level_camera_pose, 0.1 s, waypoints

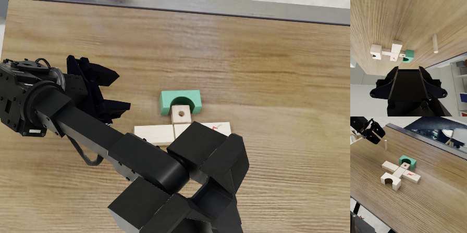R 13 612 310, 73 62 27, -37 4 93, 43. Camera 710, 14 90 42, 99 -15 0
R503653328573562527463504593043

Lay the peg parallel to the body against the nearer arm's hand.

R497656336564569535449502586044
